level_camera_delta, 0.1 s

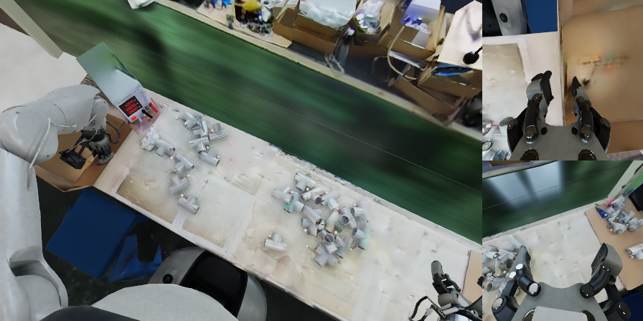R 561 710 -105, 60 59 54, 68 -1 -74, 121. L -513 862 280, -24 88 -40, -86 0 50, 34. Camera 916, 0 95 30, 100 0 0

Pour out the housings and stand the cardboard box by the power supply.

R500500500 L500500499500500500501
